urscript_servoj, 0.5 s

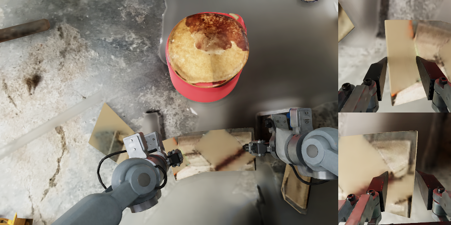R joints -32 41 -52 87 93 -27 15, 343 -151 51, 14 37 -92, 21 -92 -33, 37. L joints 75 -68 7 -97 -80 17 -46, 295 55 54, 34 -23 -91, 37 -86 35, 37. Camera 111 44 1199, 25 3 -97, 11 -99 0
servoj([-0.5542, 0.7123, -0.9013, 1.5103, 1.6254, -0.4780, 0.2643]) # right
rq_move(163) # right
servoj([1.3100, -1.1786, 0.1239, -1.6969, -1.4001, 0.2991, -0.8110]) # left
rq_move(162) # left

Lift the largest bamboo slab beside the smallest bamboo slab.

servoj([-0.5213, 0.8386, -0.9273, 1.5130, 1.6682, -0.4818, 0.3627]) # right
rq_move(165) # right
servoj([1.3650, -1.0647, 0.0445, -1.7395, -1.4563, 0.3138, -0.7349]) # left
rq_move(164) # left
